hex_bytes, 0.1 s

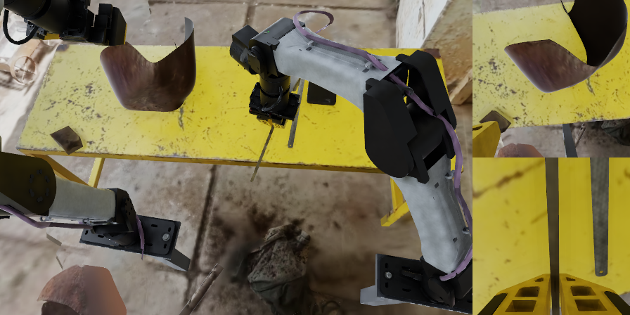R 25 653 398, 0 100 0, 93 0 -37, 6. L -293 405 443, 7 90 43, 98 1 -18, 94. Camera 699, -8 90 43, 100 9 0

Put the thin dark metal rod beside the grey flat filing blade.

7FA7E08278068027D6FFF800800800800800800000
